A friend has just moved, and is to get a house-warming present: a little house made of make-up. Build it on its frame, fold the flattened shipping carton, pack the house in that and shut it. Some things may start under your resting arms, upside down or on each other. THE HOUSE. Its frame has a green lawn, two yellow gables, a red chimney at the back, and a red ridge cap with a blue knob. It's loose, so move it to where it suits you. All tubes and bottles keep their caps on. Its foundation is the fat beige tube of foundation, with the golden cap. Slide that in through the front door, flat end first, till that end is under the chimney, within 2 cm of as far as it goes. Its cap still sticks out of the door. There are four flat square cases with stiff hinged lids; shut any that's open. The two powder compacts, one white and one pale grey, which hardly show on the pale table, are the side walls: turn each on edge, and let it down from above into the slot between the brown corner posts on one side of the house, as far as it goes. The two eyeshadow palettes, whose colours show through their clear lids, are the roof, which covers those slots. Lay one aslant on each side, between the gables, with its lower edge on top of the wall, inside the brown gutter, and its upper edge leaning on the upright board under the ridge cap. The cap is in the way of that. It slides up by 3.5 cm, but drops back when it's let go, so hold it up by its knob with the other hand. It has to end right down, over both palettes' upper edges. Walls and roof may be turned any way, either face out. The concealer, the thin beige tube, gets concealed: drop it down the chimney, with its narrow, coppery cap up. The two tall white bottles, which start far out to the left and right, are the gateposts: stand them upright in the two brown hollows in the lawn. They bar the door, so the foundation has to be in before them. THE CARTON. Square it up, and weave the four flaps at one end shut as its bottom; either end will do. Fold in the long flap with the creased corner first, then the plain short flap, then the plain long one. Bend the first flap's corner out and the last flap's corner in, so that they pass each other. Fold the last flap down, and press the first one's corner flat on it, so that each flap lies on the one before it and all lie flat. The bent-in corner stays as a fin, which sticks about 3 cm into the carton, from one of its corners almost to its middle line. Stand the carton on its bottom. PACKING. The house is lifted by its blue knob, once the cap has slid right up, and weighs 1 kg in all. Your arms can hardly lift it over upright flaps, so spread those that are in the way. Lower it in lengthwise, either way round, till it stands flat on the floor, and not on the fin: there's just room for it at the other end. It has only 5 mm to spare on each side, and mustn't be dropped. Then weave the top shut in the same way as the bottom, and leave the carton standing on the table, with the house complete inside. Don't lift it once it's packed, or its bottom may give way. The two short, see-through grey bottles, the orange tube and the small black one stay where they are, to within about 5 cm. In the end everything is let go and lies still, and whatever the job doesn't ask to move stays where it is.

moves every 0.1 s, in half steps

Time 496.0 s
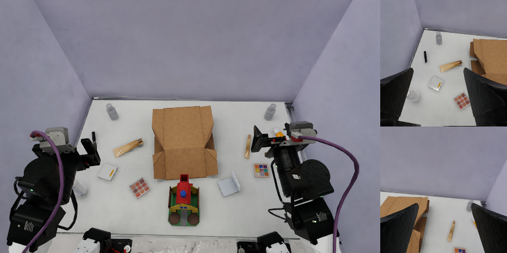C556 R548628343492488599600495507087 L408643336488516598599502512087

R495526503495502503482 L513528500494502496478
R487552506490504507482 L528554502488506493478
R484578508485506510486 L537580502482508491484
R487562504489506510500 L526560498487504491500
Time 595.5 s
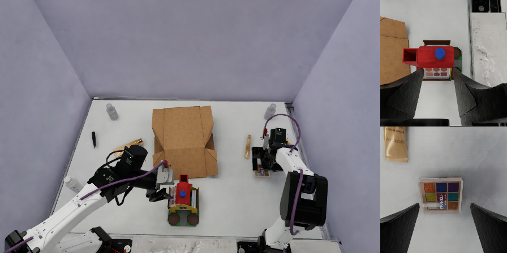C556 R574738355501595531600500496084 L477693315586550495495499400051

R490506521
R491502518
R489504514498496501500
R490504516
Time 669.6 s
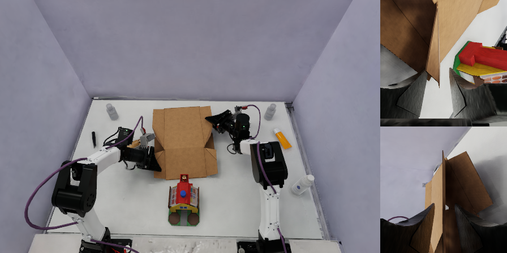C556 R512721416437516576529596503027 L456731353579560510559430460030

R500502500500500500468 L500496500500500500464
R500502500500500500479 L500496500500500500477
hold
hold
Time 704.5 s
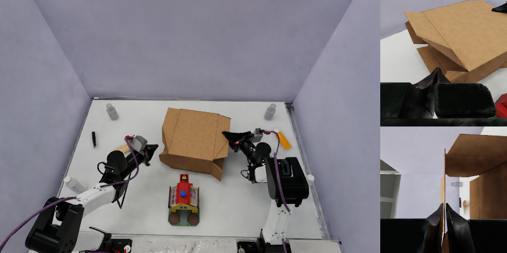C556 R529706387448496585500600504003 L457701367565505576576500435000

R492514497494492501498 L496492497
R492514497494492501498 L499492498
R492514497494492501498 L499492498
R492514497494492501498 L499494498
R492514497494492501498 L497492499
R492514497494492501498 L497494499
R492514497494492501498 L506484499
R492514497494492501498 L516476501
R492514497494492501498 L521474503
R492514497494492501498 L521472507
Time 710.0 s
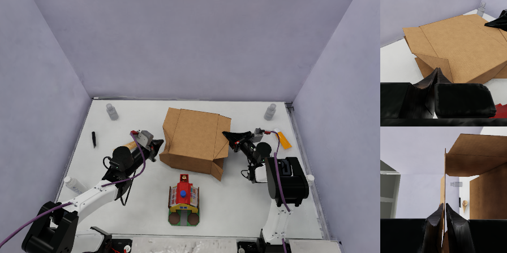C556 R529707387448497585500600504003 L464693367564503577577500436000

R491512495496494500498 L499496498
R491510495496494500498 L497496499
R494512496494494501498 L497496499
R494512496496494500498 L497496499
R494512496496494500498 L497496499
R494512496496494500498 L497496499
R494512496496494500498 L497496499
R494510496496494500498
R492512497496494500498
R491510495496494500498 L504476518495504509500
R491512495496494500498 L512456537492510520500
R494510496496494500498 L518442549490514525500
R494512496496494500498 L521444561486520531500
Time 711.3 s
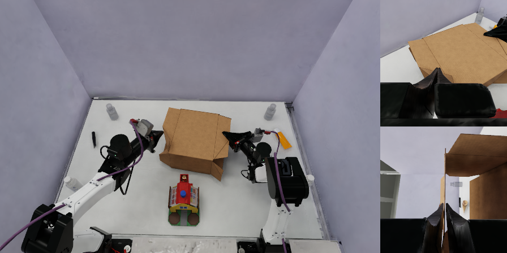C556 R529707387448497585500600504003 L465680373566505575575503434000

R494512496496494500498 L522484563476526541500
R494510496496494500498 L518530549470522539500
R494510496496494500498 L516552546467526541500
R494510496496494500498 L517560543465532542500
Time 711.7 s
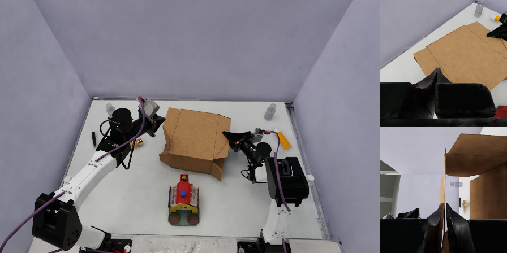C556 R529707387448497585500600504003 L467675382570518569569508428000

R492512497496494500498 L518560558464540540500
R492510497496494500498 L515568562465544537500
R492510497496494500498 L510600542464544531500
R494510496496494500498 L509622527461544526500
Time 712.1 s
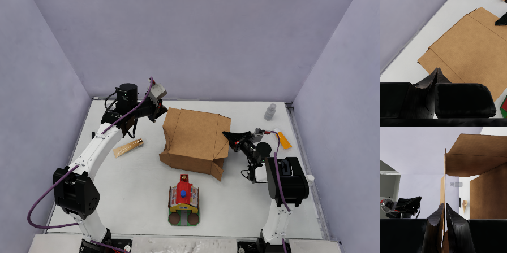C556 R529707387448497585500600504003 L469679396576539552554507416000

R494510496496494500498 L509622513465542520500
R494512496496494500498 L504602503475532512500
R492510497496494500498 L498580492484522508500
R494512496496494500498 L495562485493514504500
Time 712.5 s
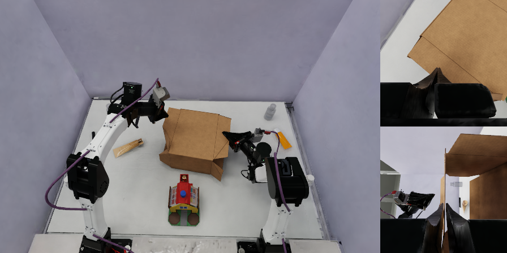C556 R529707387448497585500600504003 L468692398578549538544500410000

R494512496496494500498 L496556488496512502500
R494512496496494500498 L494564492496510502500
R492510497496494500498 L492556497500508500500
R492510497496494500498 L495550503504508498500
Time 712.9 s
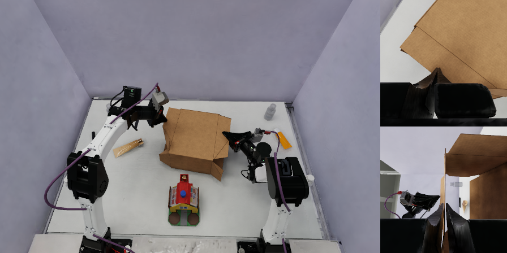C556 R529707387448497585500600504003 L466699397578551536543498410000

R492510497496494500498 L499552503504508498500
R492508497496494500498 L508556498502508499500
R491506495496492500498 L517562494500508500500
R483502493498490501498 L527572487497510499500
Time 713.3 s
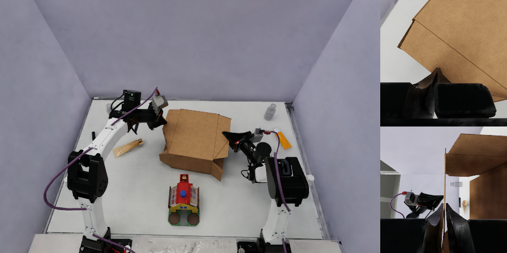C556 R529707387448497585500600504003 L466703397579550536542498409000

R478498491500488500498 L535580480494512501500
R474500488500486500498 L543580479493512499500
R472502489498486501498 L551578477493512499500
R471506487496486500498 L559572475495512498500
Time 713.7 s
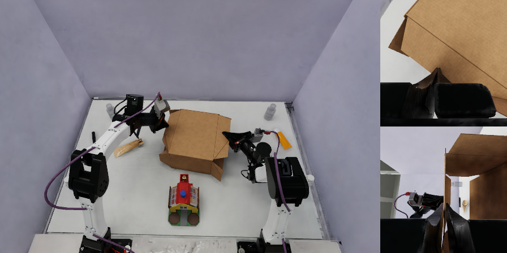C556 R529707387447497585500600504003 L468709396580550535541499409000

R469512486496484500498 L564564475496512497500
R468518485493484499498 L563552478496510497500
R468522485491484500498 L564544480498510496500
R465522484491484500498 L563542478496510497500
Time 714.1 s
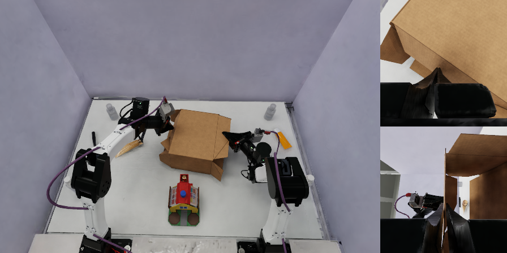C556 R529707387447497585500600503003 L473711395581548534539500408000

R465522484491484500498 L563540478495510498500
R465522484491484500498 L554540478495508498500
R465522484491484500498 L550538480495510498500
R465522484491484500498 L542536481495508498500
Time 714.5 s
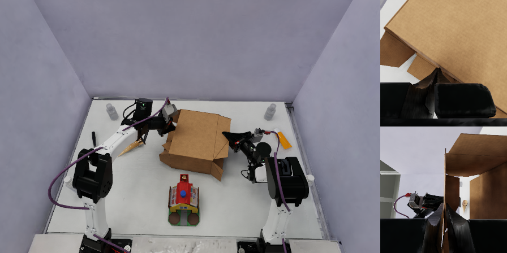C556 R529707387447497585500600503003 L476712395581548534539500408000

R465522484491484500498 L539534480495510498500
R479516490493488499498 L522538491496504500500
R490512494496492500498 L507540501496500502500
R497508499496496500498 L497542508497498504500
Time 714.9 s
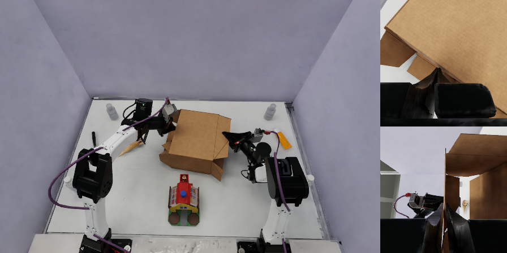C556 R529707387447497585500600503003 L476712395581548535540500408000

R496508497496494500498 L498542505
R496508497496494500498 L490544507
R495508498496494500498 L487544504
R492510497496494500498 L480544505
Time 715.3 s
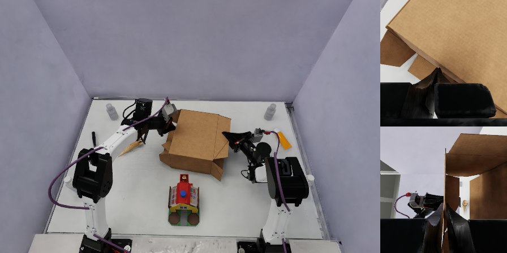C556 R529707387447497585500600503003 L475712396580548535540500408000

R491508495496494500498 L478544504
R492510497496494500498 L480544501496502504500
R494508496496494500498 L483544497495504503500
R494510496496494500498 L487544495495506503500
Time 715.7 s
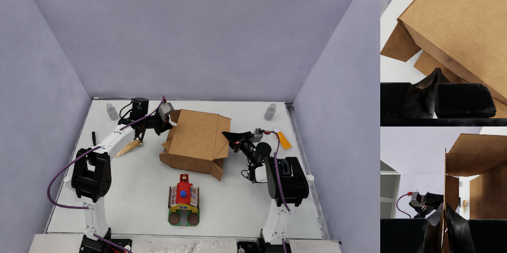C556 R529707387447497585500600503003 L471712397579548537542501409000

R494510496496494500498 L488544493495506503500
R494508496496494500498 L493544490493506504500
R494510496496494500498 L499546489493506504500
R492510497496494500498 L503544487492508502500
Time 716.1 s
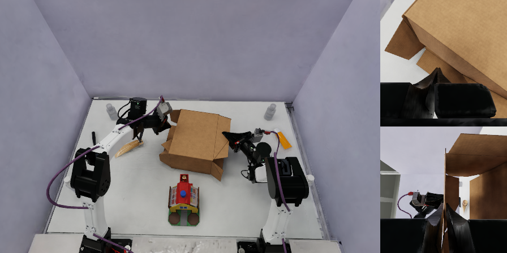C556 R529707387447497585500600503003 L470712398579548538543502410000

R492510497496494500498 L505544487492508502500
R492508497496494500498 L505544487492506502500
R494508496496494500498 L503544487492506502500
R494508496496494500498 L503544487492506502500
R494510496496494500498 L503544487492506502500
R494510496496494500498 L503544487492506502500
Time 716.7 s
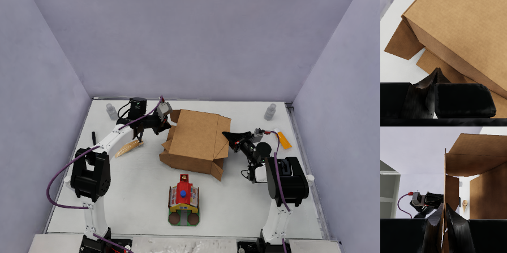C556 R529707387447497585500600503003 L470712398579548538542502409000

R492510497496494500498 L503544487492506502500
R492508497496494500498 L504540489493506504500
R492508497496494500498 L501528493496504502500
R494510496496494500498 L503510496
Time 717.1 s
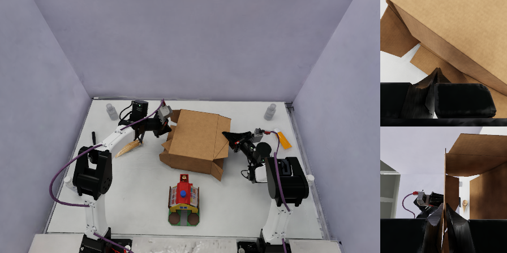C556 R529707387447497585500600503003 L470718397579550535541499409000

R494510496496494500498 L503498496
R494508496496494500498 L502494499
R494510496496494500498 L503492501
R494510496496494500498 L503492501
R492510497496494500498 L503492501
R492510497496494500498 L503492501
R492510497496494500498 L503492501
R494510496496494500498 L503492501
R494508496496494500498 L503492501
R494510496496494500498 L503492501
R494510496496494500498 L503492501
R494508496496494500498 L503494501
R492510497496494500498 L492486529505500491500
R492510497496494500498 L484480557509502482500
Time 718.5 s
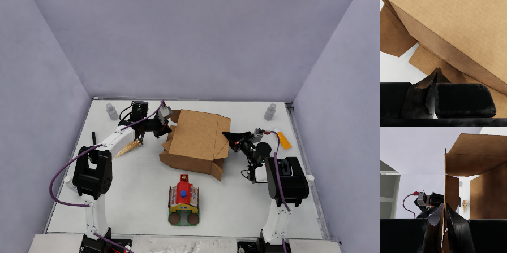C556 R529707387447497585500600503003 L470719396580550534540498408000

R492508497496494500498 L476476579513502476500
R494508496496494500498 L468472598515502472500
R494510496496494500498 L467470596514504471500
R494508496496494500498 L474464591516506470500
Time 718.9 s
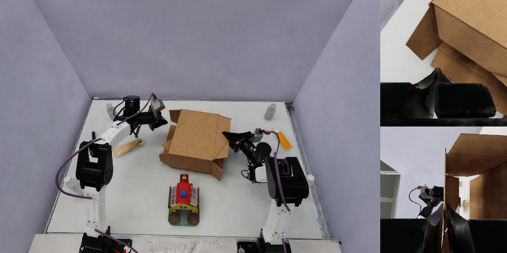C556 R529707387447497585500600503003 L464718410585538536539499408000

R494508496496494500498 L492466591516508470500
R492510497496494500498 L506470593514508471500
R492510497496494500498 L518476581513508476500
R492508497496494500498 L544488561507506483500
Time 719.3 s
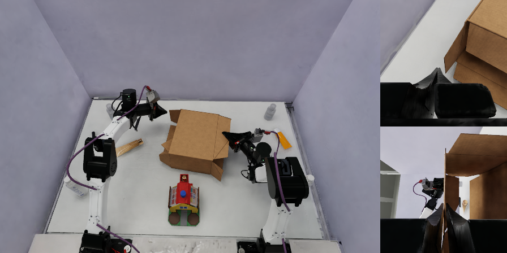C556 R529707387447497585500600503003 L463716423590525535536502407000

R494508496496494500498 L564496540502504490500
R494510496496494500498 L585496536501502493500
R494508496496494500498 L574496523
R494510496496494500498 L552500501
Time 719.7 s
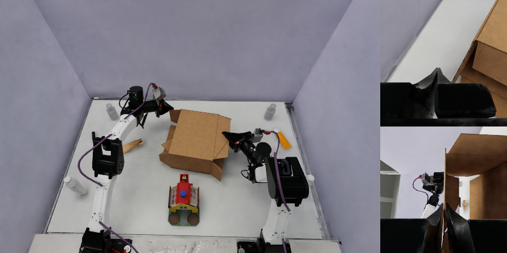C556 R529707387447497585500600503003 L473716428592520532532502405000

R494508496496494500498 L517502485496494500500
R494508496496494500498 L496500479497492499500
R492510497496494500498 L490488471497492499500
R492510497496494500498 L492452475506492499500
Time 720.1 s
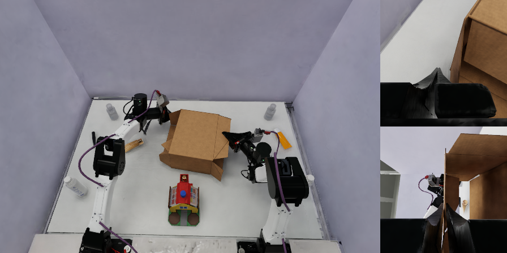C556 R529707387447497585500600503003 L474726422592524530532495405000

R492510497496494500498 L492428479514492497500
R495510498496494500498 L495422480516494496500
R495510498496496500498 L496432479513496496500
R495510498496496500498 L500442478510496497500
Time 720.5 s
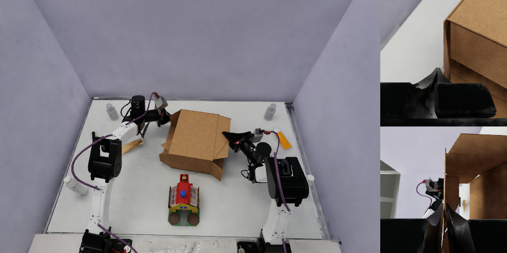C556 R529707387447497585500600503003 L473722417592523531532498405000

R492512497496494500498 L503452474507496496500
R489512496496494500498 L508454471507496496500
R487512495494492501498 L511452472507496496500
R487512495496492500498 L517450476508496498500
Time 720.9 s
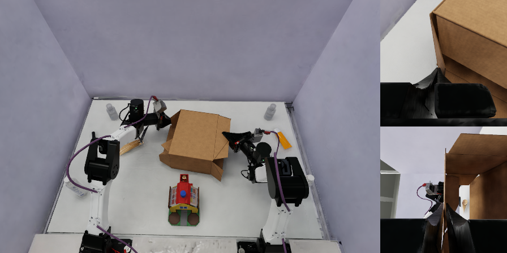C556 R529707387447497585500600503003 L472723412592523531533497406000

R487512495494492501498 L523448475508498498500
R481516494493492499498 L543448465507502496500
R476520492491490500498 L560450455504508496500
R471522490491488500498 L570452452504508494500
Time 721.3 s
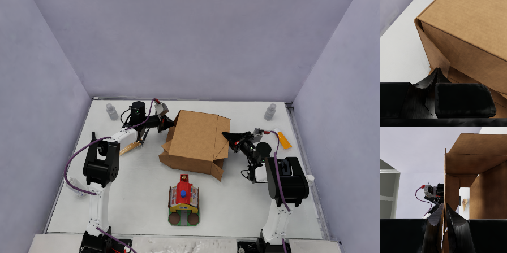C556 R529707386446497584500600503003 L475722408593523530532498405000

R467524487490486498498 L574452452504510494500
R470524488490488498498 L560452464504508494500
R470524488488488499498 L548452472502506495500
R470524488488488499498 L547452472502508495500
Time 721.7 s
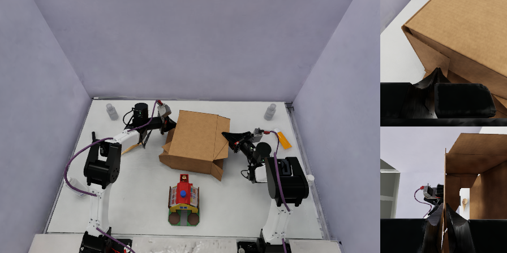C556 R529707386446497584500600503003 L477722406592523531532498405000

R470524488488488499498 L547452472504508494500
R481518494491492500498 L528452488504502496500
R492514497494496501498 L513452500507496496500
R498510501496498500498 L501454511508492498500
R501508502 L494454514508490498500
R501508502 L486454516508490498500
R501508502 L479454517508492498500
R498510501 L477454516508492498500
R496510500 L475454517508494498500
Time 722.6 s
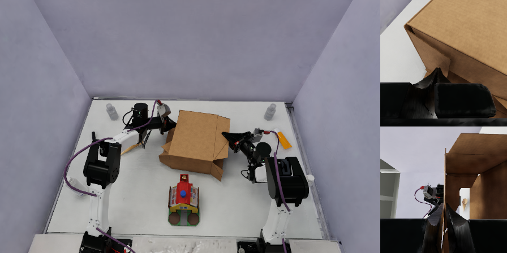C556 R529707386446497584500600503003 L476722407592523532533498406000

R496510500 L472454516508494498500
R496510500 L473454513508496498500
R496510500 L477456512508496498500
R496508502 L480456510508498498500
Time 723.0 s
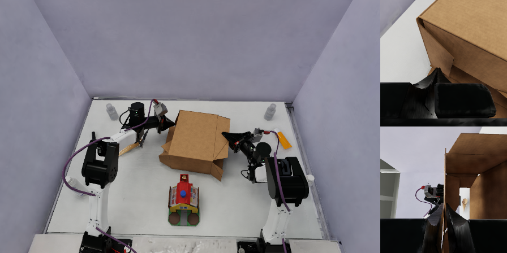C556 R529707386446497584500600503003 L473722408592522533535498406000

R496510502 L486456507508498498500
R496508500 L492456506508498498500
R496508500 L494458505506498499500
R496510500 L496458504506498499500
R496510502 L496458506506498499500
R496508502 L496458506506498499500
R496510502 L495458507506498499500
R496510500 L496458506506498499500
R496510500 L495458507506496499500
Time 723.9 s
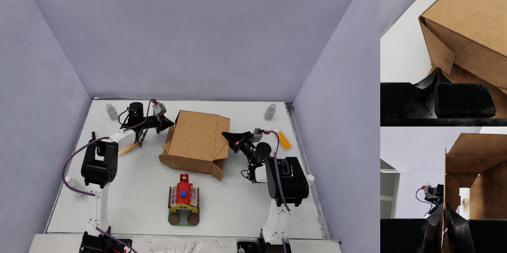C556 R529707386446497584500600503003 L472721408592522533534498406000

R496508500 L495458507506496499500
R496510502 L495458507506496499500
R496510502 L495458507506496499500
R496508500 L495458507507496501500
R496508500 L495460507506496499500
R496510500 L495470507504496500500
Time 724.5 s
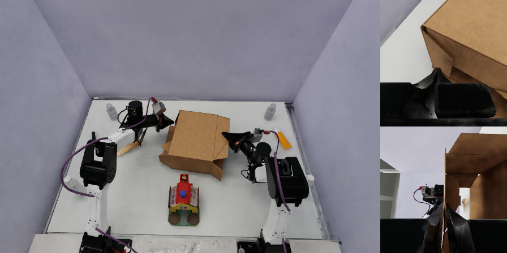C556 R529707386446497584500600503003 L472717408592521533534500406000

R496510502 L495484507
R496510502 L495494507
R496508502 L495494507
R496508500 L495494507
R496510500 L495494507
R496510500 L495494507
R496508502 L496494506
R496510502 L496494506
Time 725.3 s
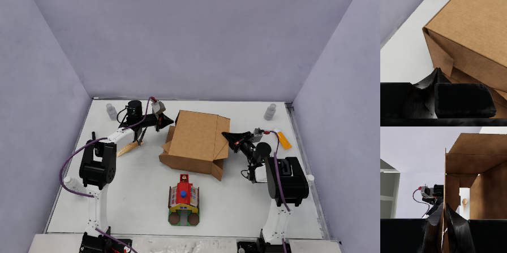C556 R529707386446497584500600503003 L471717409592521534535500406000

R496508502 L498492505
R496508500 L500492504
R496510500 L500492504
R496508500 L480498483501498506500
R496510502 L460506460499498512500
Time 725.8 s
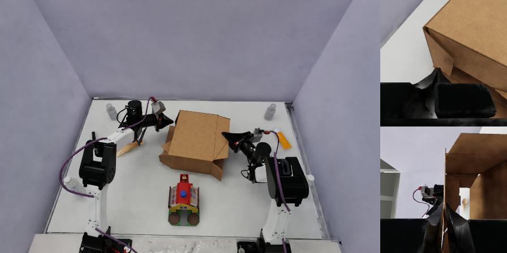C556 R529707386446497584500600503003 L471717408591522534535500406000

R496508502 L443514439496498515500
R496508502 L453516450495498513500
R496510500 L458538452495500513500
R496508500 L464564446494502514500
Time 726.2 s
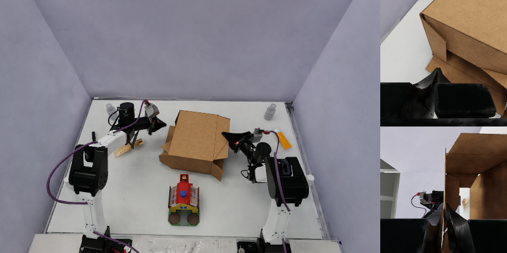C556 R529707386446497584500600503003 L463716401589526536537503407000

R496510500 L463586434489502514500
R496510502 L466574445491502513500
R498508501 L472558458495502509500
R496508502 L480546468499504507500
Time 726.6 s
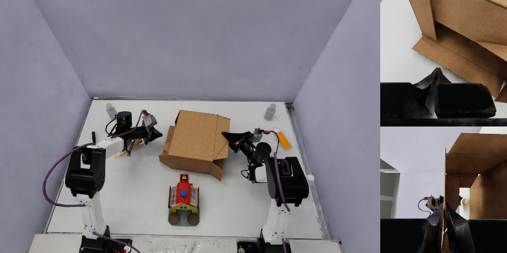C556 R529707386446497584500600503003 L458726394588533535537500407000

R496510500 L482546469499504507500
R496510500 L486542471498504505500
R496510500 L489538474
R496508502 L492534475
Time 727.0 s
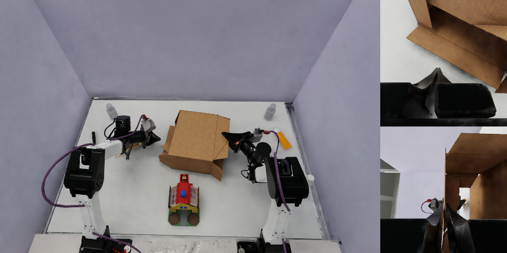C556 R529707386446497584500600503003 L455730392587535534536501407000

R496510502 L494532479499502503500
R496510502 L495528480
R496508500 L496526482
R496508500 L495524485501502502500
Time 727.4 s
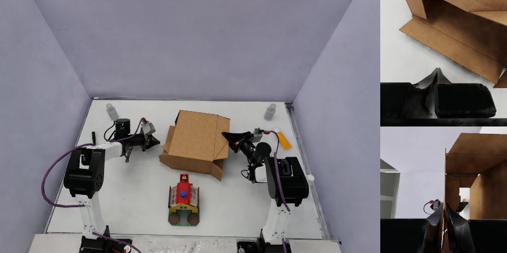C556 R529707386446497584500600503003 L454733389587537533536499407000

R496508500 L496520488
R496510502 L498514492
R496510502 L498514492
R496508502 L500514491
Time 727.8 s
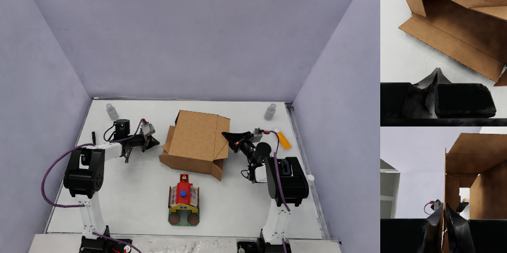C556 R529707386446497584500600503003 L454734389587537533536500407000

R496508502 L500514491
R496510502 L500512491
R496508500 L501512493
R496510500 L501512493
R496510502 L501512493
R496508502 L501512493
R496508502 L501512493
R496510500 L501512493
R496510500 L502510495
